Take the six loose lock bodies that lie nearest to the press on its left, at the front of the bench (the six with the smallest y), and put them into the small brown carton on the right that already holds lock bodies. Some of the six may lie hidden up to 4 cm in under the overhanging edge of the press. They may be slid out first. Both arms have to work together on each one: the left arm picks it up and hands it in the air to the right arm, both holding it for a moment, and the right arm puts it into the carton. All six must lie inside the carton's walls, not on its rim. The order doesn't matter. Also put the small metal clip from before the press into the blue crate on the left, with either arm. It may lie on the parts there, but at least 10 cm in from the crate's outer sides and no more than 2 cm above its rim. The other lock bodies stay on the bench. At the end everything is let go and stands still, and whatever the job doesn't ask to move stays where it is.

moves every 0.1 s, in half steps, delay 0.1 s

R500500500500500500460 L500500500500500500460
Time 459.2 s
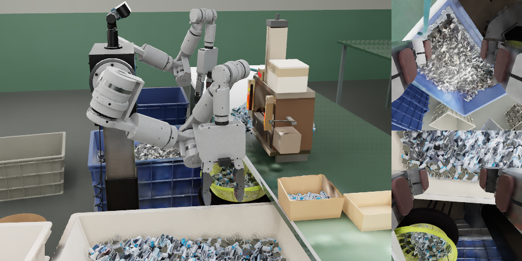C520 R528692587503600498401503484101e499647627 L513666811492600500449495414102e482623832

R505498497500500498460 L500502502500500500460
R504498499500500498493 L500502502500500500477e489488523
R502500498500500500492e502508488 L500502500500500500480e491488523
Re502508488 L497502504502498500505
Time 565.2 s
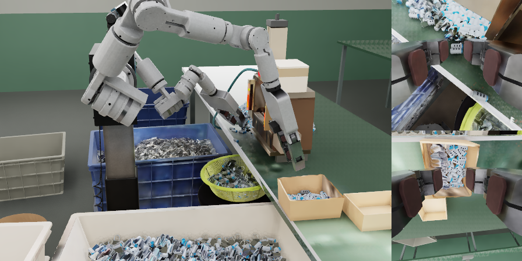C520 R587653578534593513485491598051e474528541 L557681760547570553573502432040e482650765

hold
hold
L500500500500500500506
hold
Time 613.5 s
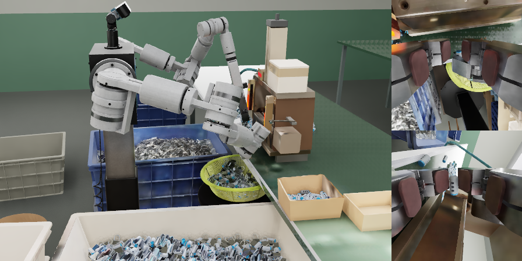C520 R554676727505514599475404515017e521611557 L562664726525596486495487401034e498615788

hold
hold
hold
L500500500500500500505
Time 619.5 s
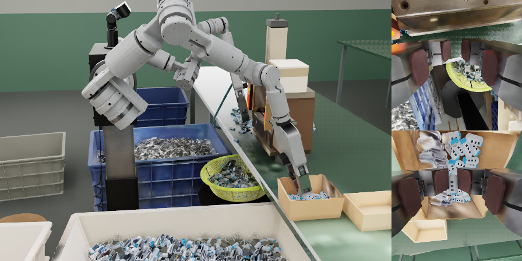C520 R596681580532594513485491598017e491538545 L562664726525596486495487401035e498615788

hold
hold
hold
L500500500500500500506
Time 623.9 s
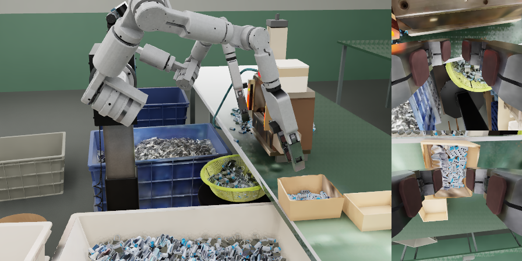C520 R587653578533593513485491599052e474529541 L562664726525596486495487401034e498615788

L500500500500500500506
hold
hold
L500500500500500500505
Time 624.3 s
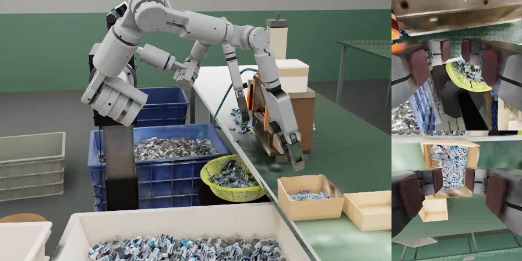C520 R587653578533593513485491599051e474529541 L562664726525596486495487401035e498615788

hold
hold
hold
L500500500500500500506
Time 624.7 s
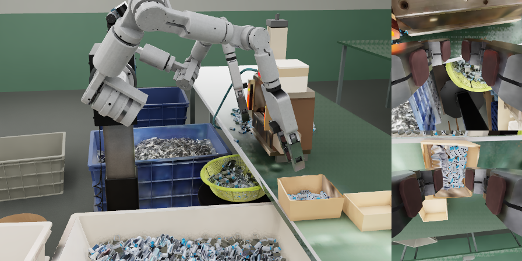C520 R587653578533593513485491599052e474529541 L562664726525596486495487401034e498615788

hold
hold
hold
L500500500500500500505
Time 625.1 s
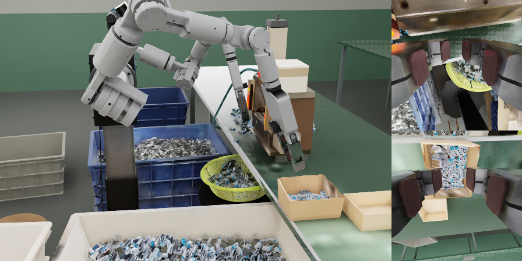C520 R587653578533593513485491599053e474529541 L562664726525596486495487401034e498615788

hold
hold
hold
hold
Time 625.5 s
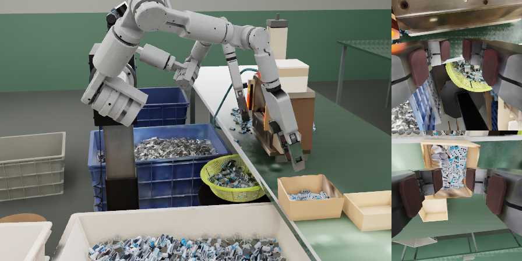C520 R587653578533593513485491599051e474529541 L562664726525596486495487401033e498615788

L500500500500500500509
hold
hold
hold
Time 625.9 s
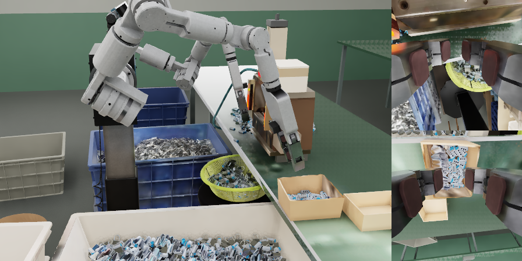C520 R587653578533593513485491599051e474529541 L562664726525596486495487401035e498615788

hold
hold
hold
hold
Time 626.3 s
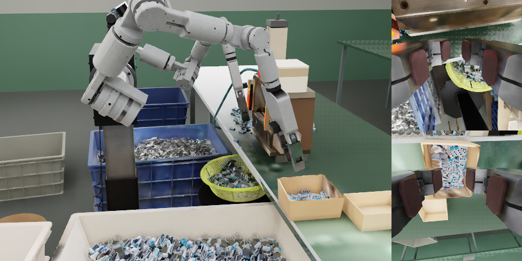C520 R587653578533593513485491599053e474529541 L562664726525596486495487401034e498615788

L500500500500500500505
hold
hold
L500500500500500500505
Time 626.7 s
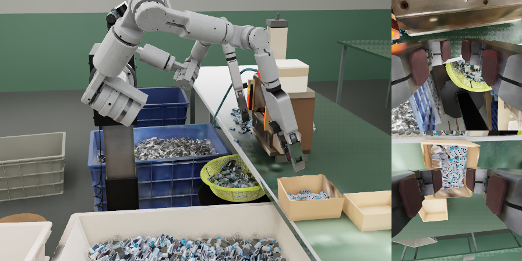C520 R587653578533593513485491599052e474529541 L562664726525596486495487401034e498615788

L500500500500500500505
hold
hold
L500500500500500500508
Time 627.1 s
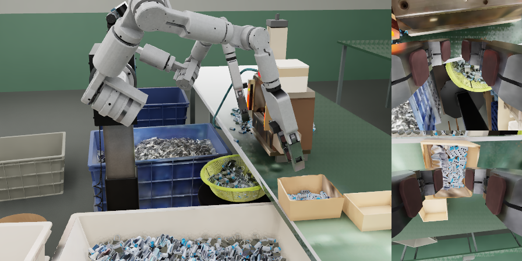C520 R587653578533593513485491599051e474529541 L562664726525596486495487401036e498615788

hold
hold
L500500500500500500506
hold
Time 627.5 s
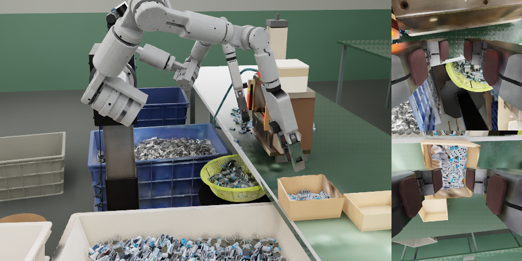C520 R587653578533593513485491599053e474529541 L562664726525596486495487401040e498615788

hold
hold
L500500500500500500506
hold
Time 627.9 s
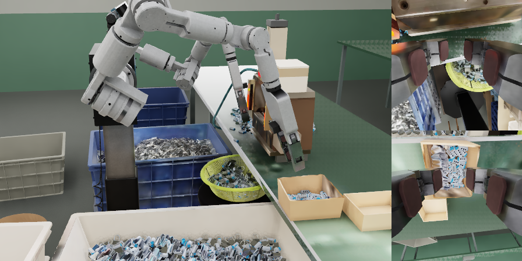C520 R587653578533593513485491599052e474529541 L562664726525596486495487401040e498615788

hold
L500500500500500500505
L500500500498500500505
hold
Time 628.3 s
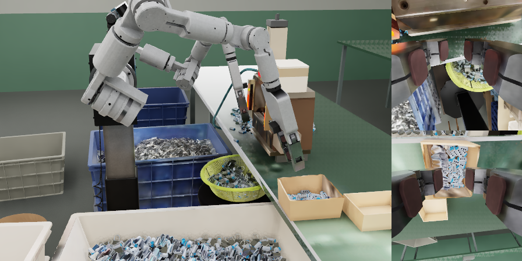C520 R587653578533593513485491599051e474529541 L562664726525596486495487401040e498615788

hold
L500500500500500500505
hold
hold
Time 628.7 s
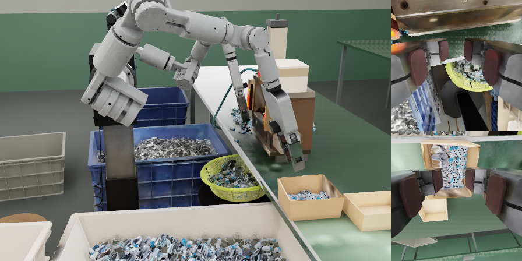C520 R587653578533593513485491599052e474529541 L562664726525596486495487401039e498615788

hold
L500500500500500500507
hold
hold
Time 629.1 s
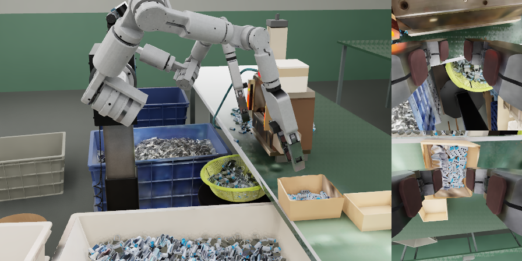C520 R587653578533593513485491599052e474529541 L562664726525596486495487401037e498615788

hold
L500500500500500500507
hold
hold
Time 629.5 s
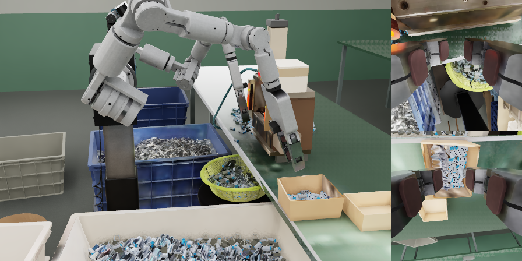C520 R587653578533593513485491599051e474529541 L562664726525596486495487401037e498615788

hold
L500500500500500500506
hold
hold
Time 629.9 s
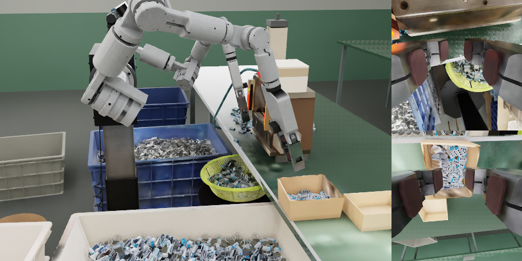C520 R587653578533593513485491599051e474529541 L562664726525596486495487401038e498615788

hold
L500500500500500500507
hold
hold
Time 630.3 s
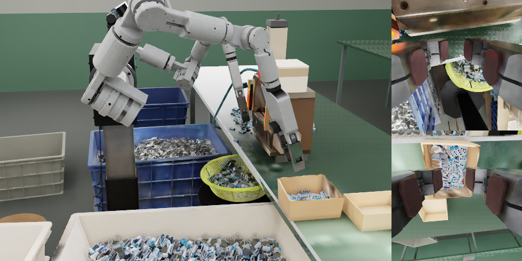C520 R587653578533593513485491599052e474529541 L562664726525596486495487401037e498615788

hold
L500500500500500500509
hold
hold
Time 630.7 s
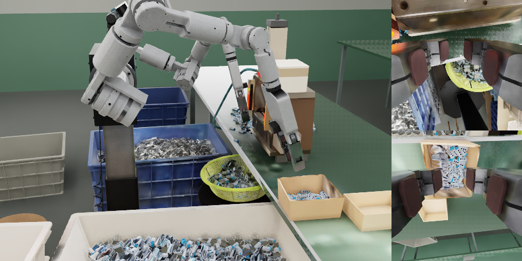C520 R587653578533593513485491599052e474529541 L562664726525596486495487401036e498615788

L500500500500500500505
L500500500500500500506
hold
hold
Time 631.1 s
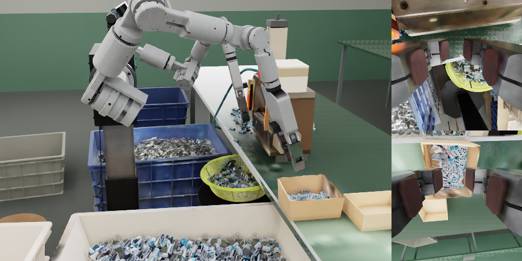C520 R587653578533593513485491599051e474529541 L562664726525596486495487401035e498615788

L500500500500500500506
L500500500500500500505
hold
hold
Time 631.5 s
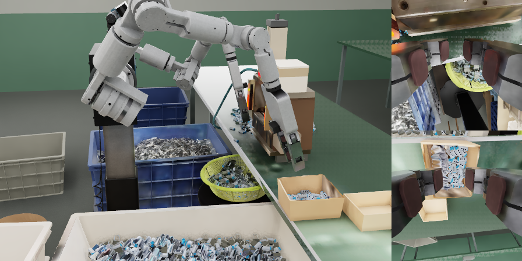C520 R587653578533593513485491599052e474529541 L562664726525596486495487401035e498615788

L500500500500500500506
hold
hold
hold
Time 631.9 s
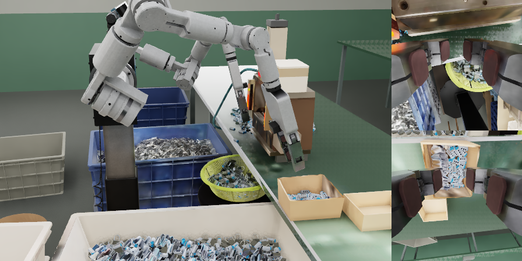C520 R587653578533593513485491599053e474529541 L562664726525596486495487401034e498615788

L500500500500500500507
hold
hold
hold
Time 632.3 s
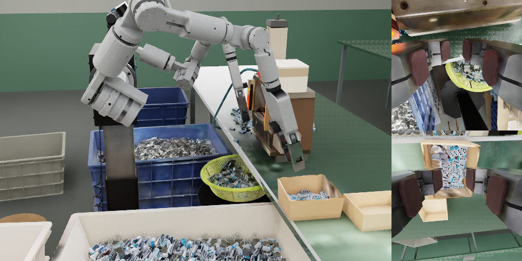C520 R587653578533593513485491599051e474529541 L562664726525596486495487401033e498615788

L500500500500500500509
hold
hold
hold
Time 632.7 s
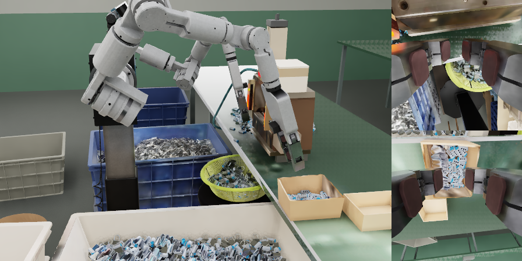C520 R587653578533593513485491599051e474529541 L562664726525596486495487401033e498615788

L500500500500500500507
hold
hold
hold
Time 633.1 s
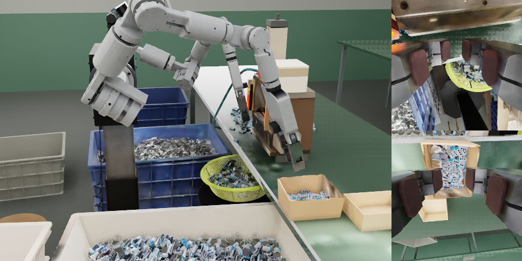C520 R587653578533593513485491599052e474529541 L562664726525596486495487401034e498615788

L500500500500500500505
hold
hold
L500500500500500500506
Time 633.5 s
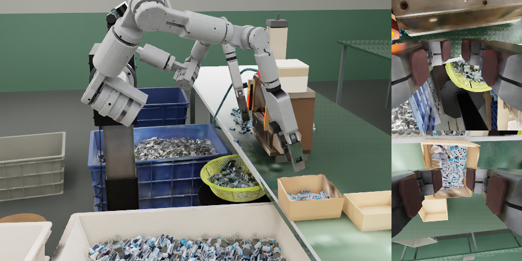C520 R587653578533593513485491599052e474529541 L562664726525596486495487401034e498615788

hold
hold
hold
L500500500500500500509
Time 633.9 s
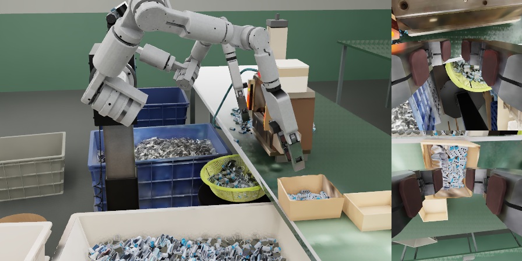C520 R587653578533593513485491599051e474529541 L562664726525596486495487401036e498615788

hold
L495506505506496499500e500504484
L485514520518486499500e497514451
L474512525525480498505e495522426
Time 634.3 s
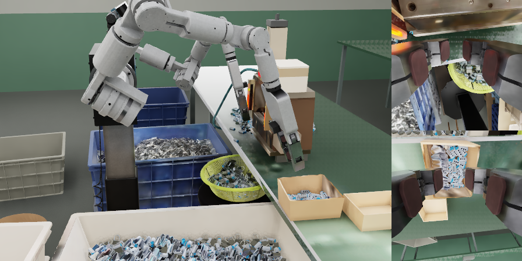C520 R587653578533593513485491599052e474529541 L562664729527596491499491400038e497616786

L476504515517484496500e493518438
L488502500506494499500e496510473
L496502497502500500506
hold
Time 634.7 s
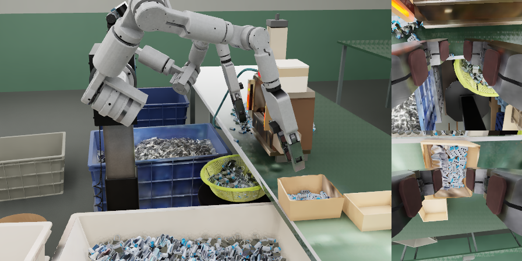C520 R587653578533593513485491599052e474529541 L558665731528596503507501400040e497618776

hold
hold
L500500500500500500507
hold
